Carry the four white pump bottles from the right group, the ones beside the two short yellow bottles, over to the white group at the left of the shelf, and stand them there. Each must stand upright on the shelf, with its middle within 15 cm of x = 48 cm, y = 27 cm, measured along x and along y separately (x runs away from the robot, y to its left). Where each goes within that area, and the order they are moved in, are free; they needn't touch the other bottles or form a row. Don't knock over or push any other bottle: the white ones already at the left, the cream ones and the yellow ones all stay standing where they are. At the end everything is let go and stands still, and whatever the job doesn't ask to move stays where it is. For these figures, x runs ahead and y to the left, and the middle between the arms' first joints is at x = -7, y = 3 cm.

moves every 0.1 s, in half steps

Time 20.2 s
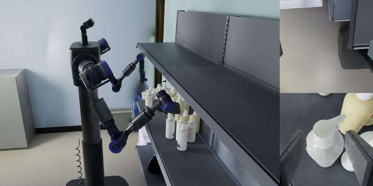C520 R550672625527570566593500462040e470681567 L502693815499600499510499401089e446678815

R509528525
R506518517
R503510508e495502493
R500502502e497500490
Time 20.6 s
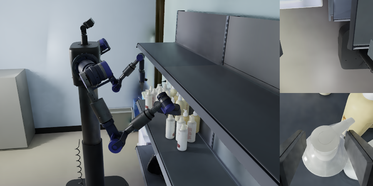C520 R551676629527570566593500462040e468682569 L502693815499600499510499401089e446678815

hold
hold
hold
R500500498500500500460
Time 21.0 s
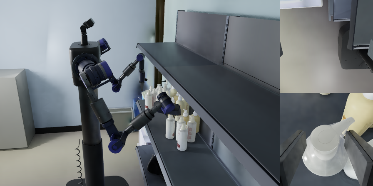C520 R551676629527570566593501462033e468682568 L502693815499600499510499401089e446678815

R500500498500500498460
R500500500500500498473
R500500500500498500474
R500500500500500500475
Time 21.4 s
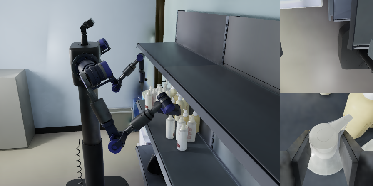C520 R551676629527570567593501462026e469682568 L502693815499600499510499401089e446678815

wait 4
R500486500
R500472500
R491468519
R485470536
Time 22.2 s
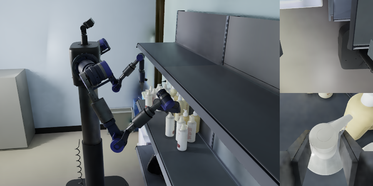C520 R549671631527570566592500462026e471681570 L502693815499600499510499401089e446678815

R473480567
R463488594
R458494613500498500490
R459498622e492504561
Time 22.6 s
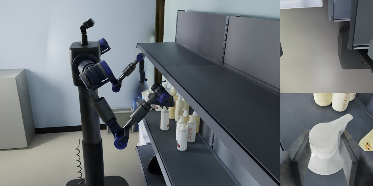C520 R542670651527571566593500462026e470682582 L502693815499600499510499401089e446678815

R461498626e489502563
R463498626
R465498628
R466498629
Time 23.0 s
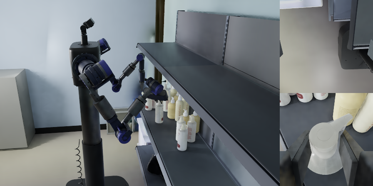C520 R535670678527571565593500462025e468681596 L502693815499600499510499401089e446678815

R473498624
R478496616
R485498597
R491498580
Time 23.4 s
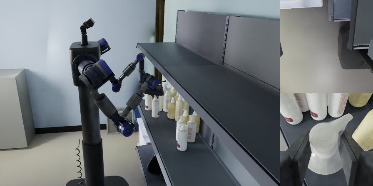C520 R530670701526571565593500463025e467679609 L502693815499600499510499401089e446678815

R495498554e516490516
R497496536e520492503
R500498518
R499498504
